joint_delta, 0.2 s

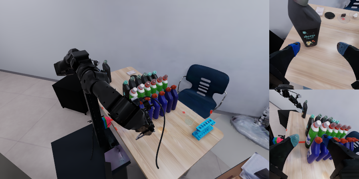R joints -27 96 -29 95 22 11 72, 190 -178 276, 33 94 -11, 90 -28 33, 57. L joints 42 -46 -29 82 -55 -12 6, 235 445 157, 83 21 -52, 25 -97 1, 93. Camera -120 -639 784, 44 66 -60, 83 -55 0

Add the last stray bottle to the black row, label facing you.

R500500500500500500500501 L469484509456497486491501
